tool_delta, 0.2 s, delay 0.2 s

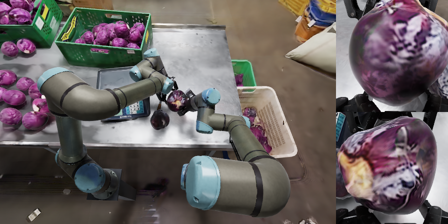R 93 916 529, -30 89 33, 73 0 68, 74. L 19 924 595, 36 85 -39, -73 0 -68, 75. Camera 1032, 0 87 48, 100 0 0

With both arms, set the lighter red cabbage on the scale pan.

R528497499504500493499 L489507476504501494499
